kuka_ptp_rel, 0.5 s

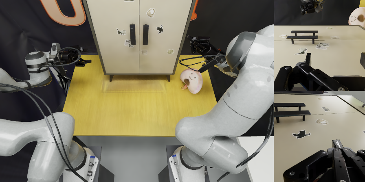R joints -36 24 3 -125 94 65 -55, 549 -309 551, 36 83 43, -17 -39 90, 0. L joints -95 -61 112 -118 -32 115 34, 551 254 430, 11 -99 -3, 0 3 -100, 88. Camera -153 -26 1139, 53 0 -85, -1 -100 -1

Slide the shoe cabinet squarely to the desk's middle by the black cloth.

R: PTP_REL {A1 -0.42, A2 -1.44, A3 0.56, A4 -1.91, A5 2.44, A6 -1.12, A7 0.05}
R: GRIP(0.1)
L: PTP_REL {A1 2.03, A2 0.54, A3 -0.76, A4 -2.16, A5 -1.14, A6 1.62, A7 1.06}
L: GRIP(87.6)
